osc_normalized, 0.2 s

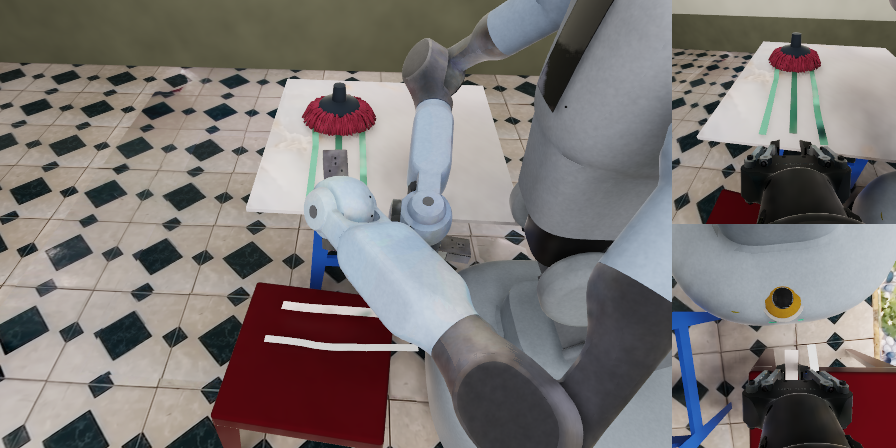R 247 -4 -156, 0 0 -100, 9 100 0, 20. L 414 -134 50, 8 -76 -64, -99 -11 0, 33. Camera 367 585 692, 4 -71 -70, -100 -6 0

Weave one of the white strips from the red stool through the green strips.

[-0.014, -0.063, 0.232, -0.005, -0.020, 0.345, 0.83, -0.118, -0.096, -0.053, 0.003, -0.002, -0.005, 0.39]
